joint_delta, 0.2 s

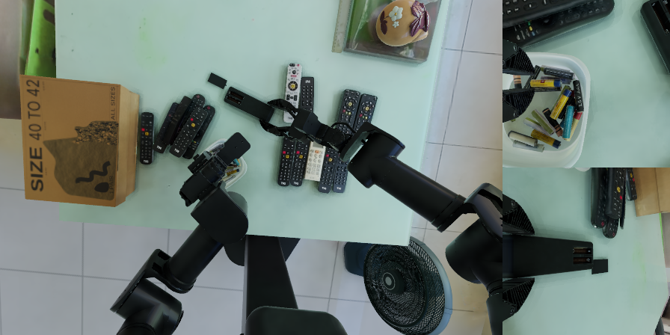R joints -42 -25 92 -64 -42 -6 11, 405 66 22, 28 77 -57, 94 -34 0, 51. L joints 11 14 -31 -111 -88 81 -85, 242 225 52, 7 8 -99, -67 -74 -11, 16. Camera 330 112 788, -13 -2 -99, 10 -100 0

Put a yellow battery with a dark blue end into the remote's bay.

R500500500500500500500459 L512484526503519471522498
